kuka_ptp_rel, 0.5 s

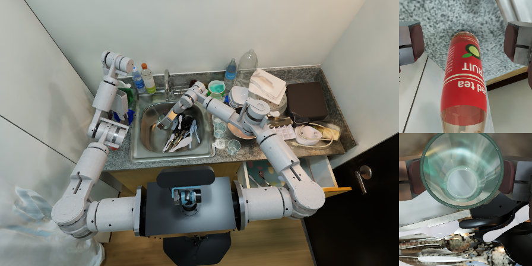R joints -7 109 9 -31 79 61 -5, 636 166 337, 31 38 -87, 78 -62 1, 67. L joints -163 -96 118 -48 -25 137 6, 521 420 463, -29 19 -94, -56 -83 0, 102. Camera -114 -25 1571, 46 -3 -89, -7 -100 0

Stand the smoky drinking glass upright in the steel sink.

R: PTP_REL {A1 -5.71, A2 2.82, A3 5.34, A4 7.87, A5 -5.18, A6 -2.81, A7 -7.56}
R: GRIP(66.0)
L: GRIP(101.2)
